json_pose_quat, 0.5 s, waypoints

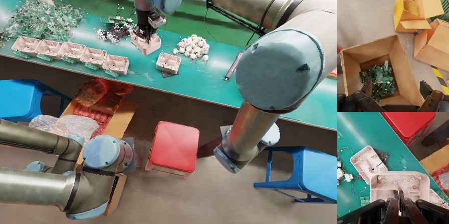R 485 103 217, 0 0 -100, -50 86 0, 3. L -134 586 -217, -37 -12 -92, -71 68 20, 87. Camera -87 121 790, 34 -11 -94, -13 -99 7
{"right": {"position": [0.485, 0.103, 0.217], "rotation": [0.001, -0.260, 0.966, 0.001], "gripper": 0.003}, "left": {"position": [-0.134, 0.586, -0.217], "rotation": [0.198, 0.398, -0.895, -0.021], "gripper": 0.087}}

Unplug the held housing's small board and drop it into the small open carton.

{"right": {"gripper": 0.000}, "left": {"position": [0.029, 0.573, -0.118], "rotation": [0.197, 0.185, -0.960, -0.075], "gripper": 0.088}}
